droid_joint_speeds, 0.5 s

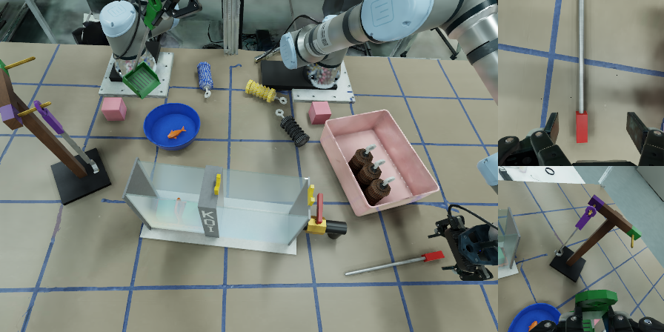R joints 132 -97 90 -66 -135 73, 319 -161 450, 32 -66 -68, -48 -73 49, 23. L joints -66 -133 -63 -80 88 -256, 728 541 114, -9 -7 -99, -98 -18 10, 74. Camera 874 6 796, -50 7 -87, 2 100 7

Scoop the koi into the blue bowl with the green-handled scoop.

[-0.76, -0.42, 0.67, -0.94, 0.23, -0.40, 0.99, 0.00, 0.00, 0.00, 0.00, 0.00, 0.00, 0.15]
